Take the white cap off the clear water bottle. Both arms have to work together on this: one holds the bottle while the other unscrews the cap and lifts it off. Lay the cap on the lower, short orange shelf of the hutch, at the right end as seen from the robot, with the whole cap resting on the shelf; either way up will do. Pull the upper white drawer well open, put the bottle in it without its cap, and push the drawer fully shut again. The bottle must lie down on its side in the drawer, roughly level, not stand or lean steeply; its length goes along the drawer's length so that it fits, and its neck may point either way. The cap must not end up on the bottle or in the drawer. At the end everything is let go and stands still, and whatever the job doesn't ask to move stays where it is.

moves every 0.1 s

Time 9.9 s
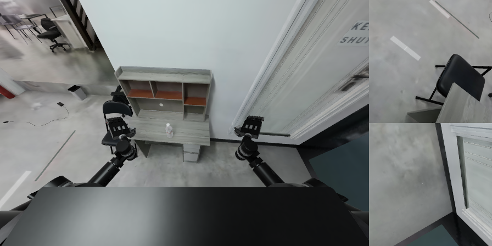C553 R625697372484563576599505516117e623653253 L380698374518564575598494481122e381652257 E500552

Le500500500 B500500502
L500502499501500499500e500500499
L501503499e500500498
L502505498502500498500e500501497
L504506498504500496500e500501495
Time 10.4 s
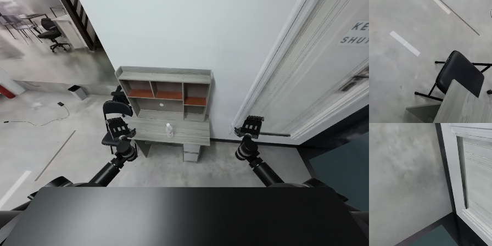C553 R625697372484563576599505516117e623653253 L381699374520562576598492481122e381653257 E500552

L504507497504501496500e500501494
L505508497504501496500e500501494
L505509496505501496500e500501494
L507510496506501495500e500502493
L508511495506501494500e500502492
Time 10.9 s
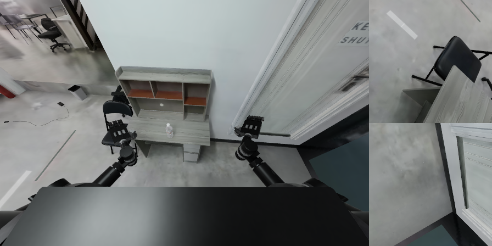C553 R625697372484563576599505516117e623653253 L385704372528550582596484477122e381654253 E500552

L509510494506502493500e500502490
L509510494507503493500e499502489
L510510493508503492500e500502489
L512510492508503492500e500502489
L513509491508504491500e500502489
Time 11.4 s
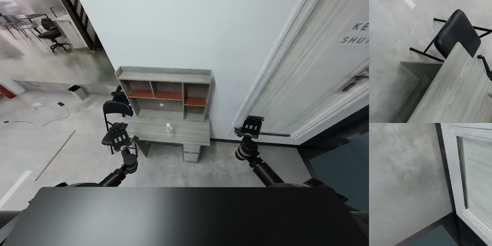C553 R625697372484563576599505516117e623653253 L391708369539531587591472469122e382655248 E500552

L514508490508504491500e500502488
L515508489508505491500e500502488
L517507488508506490500e500502487
L517507486508506489500e500502487
L519506485508507488500e500501487
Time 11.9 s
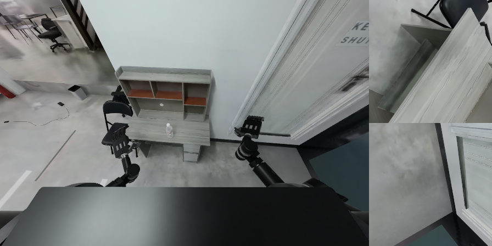C553 R625697372484563576599505516117e623653253 L399711364551509585581461456122e382656242 E500552

L520504483507507489500e500501487
L520504481507507488500e500501486
L521503479507508487500e500501487
L522502478507509487500e500501486
L522501476506509487500e500500486
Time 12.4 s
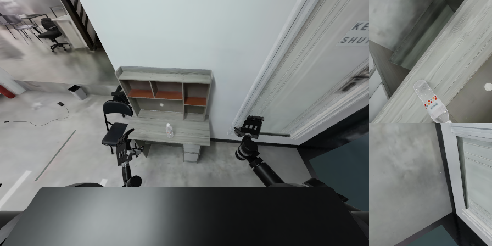C553 R625697372484563576599505516117e623653253 L412712353563479575558450436122e382656234 E500552

L522500475505510487500e500500486
L521499473505510486500e500500486
L520500472504510486500e500500487
L521499471503510486500e500500488
L520498470503510486500e500499488
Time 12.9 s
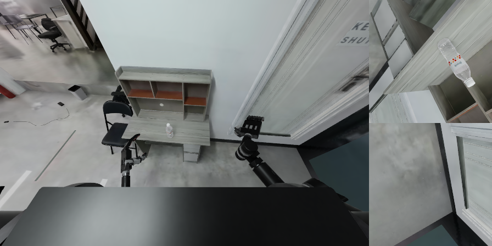C553 R625697372484563576599505516117e623653253 L423710340566456561532443424122e382656228 E500552

L518498470502510486500e500499488
L517497470501509487500e500499488
L515497470501509487500e500499488
L514497470500509487500e500499490
L513497471499509487500e500499490
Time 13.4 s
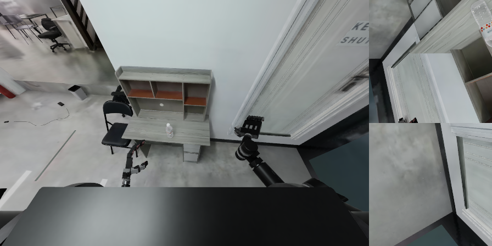C553 R625697372484563576599505516117e623653253 L433707323560435547499441419122e382656222 E500552

L511496472499509487500e500499491
L510497474499508489500e501499492
L509497476499507490500e501499493
L507498478499506490500e501499493
L506498480498506491500e500499493
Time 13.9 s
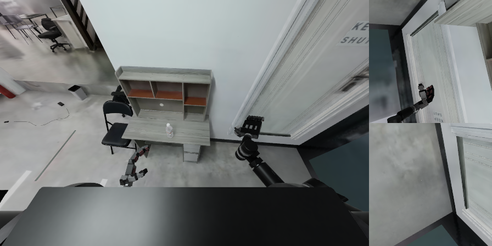C553 R625697372484563576599505516117e623653253 L437705311551424541476442422122e382655218 E500552

L505498482498506492500e499498493
L503498484498505493500e499499494
L503498487498504495500e500499495
L502499490499502496500e500499496
L501500492499502497500e501500499
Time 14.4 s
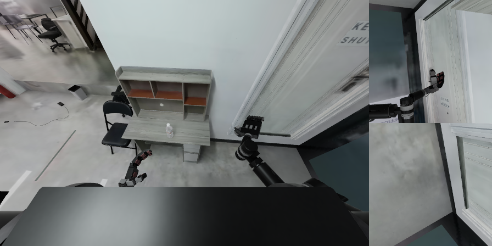C553 R625697372484563576599505516117e623653253 L439704303545419539462444427122e381655215 E500552

L501499496e500500499
L499500498e500500500
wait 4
B504503497
B508506494
B512509492
B515512492
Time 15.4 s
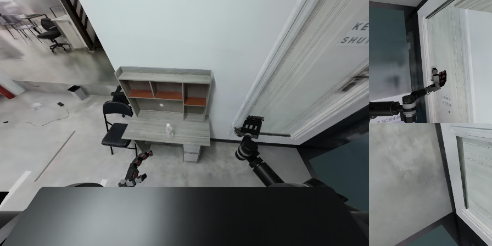C552 R621697378484563576598505517117e620652259 L436704306544419539462444427122e379655217 E500552

B517513490
B518514489
B518514489
B518514488
B518514488
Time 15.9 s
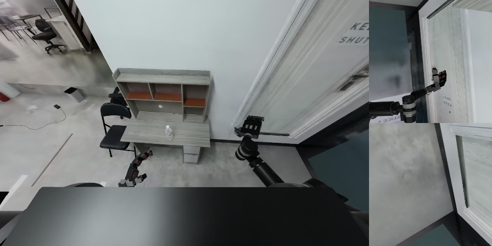C553 R624697376484563576598505517117e623653257 L438704304544419539462444427122e381655215 E500552

B518515488
B517515488
B517515488
B517515489
B518514488
